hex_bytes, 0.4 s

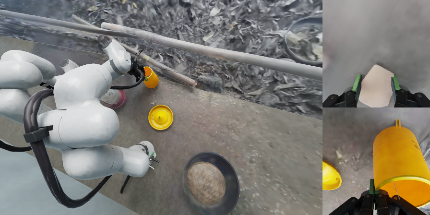R -263 776 391, 28 95 -14, 14 10 98, 4. L -816 918 445, -14 99 -4, 32 0 -95, 57. Camera 929, -18 96 21, 98 19 0

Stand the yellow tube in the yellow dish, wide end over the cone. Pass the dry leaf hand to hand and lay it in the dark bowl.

7D97DB79681B7FC7F8FFD80381A760800800800CF2
